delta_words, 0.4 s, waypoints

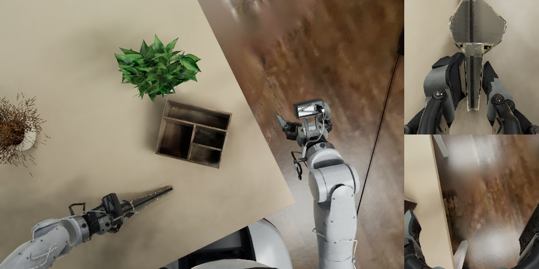R 261 1181 145, -18 61 77, 98 2 22, 121. L -225 1344 -140, 72 64 27, 43 -11 -89, 20. Camera 1375, 0 100 7, 100 0 0

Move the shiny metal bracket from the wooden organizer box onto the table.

L down 4 near 7 tipnear 1 close 20
